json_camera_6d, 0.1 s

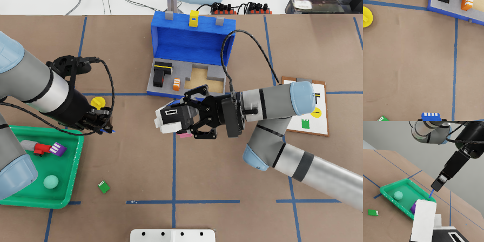R -12 -10 624, -94 14 31, -22 -94 -26, 61. L -199 20 603, 28 39 88, 96 -9 -27, 26. Camera 821, 0 -35 -94
{"right": {"position": [-0.012, -0.010, 0.624], "rotation": [-0.254, 0.309, -0.916, -0.223, -0.941, -0.256], "gripper": 0.061}, "left": {"position": [-0.199, 0.020, 0.603], "rotation": [0.023, -0.917, 0.399, 0.959, -0.092, -0.268], "gripper": 0.026}}

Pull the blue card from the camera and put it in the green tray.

{"right": {"position": [-0.009, -0.020, 0.623], "rotation": [-0.121, 0.674, -0.729, -0.336, -0.719, -0.609], "gripper": 0.021}, "left": {"position": [-0.293, 0.067, 0.636], "rotation": [0.020, -0.924, 0.381, 0.980, -0.058, -0.192], "gripper": 0.000}}
